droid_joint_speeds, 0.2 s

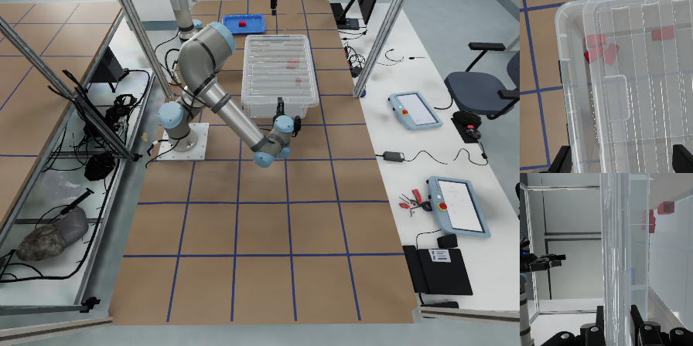R joints 59 -60 99 -40 -30 -90, 517 -262 191, 2 100 0, 0 0 -100, 23. L joints -90 -89 -89 -89 92 6, 501 250 358, 6 2 -100, -11 -99 -3, 88. Camera 424 -1124 1007, -1 48 -87, 100 0 -1

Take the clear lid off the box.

[-0.04, -0.11, -0.08, 0.19, -0.04, 0.00, 0.99, 0.00, 0.00, 0.00, 0.00, 0.00, 0.00, 0.14]
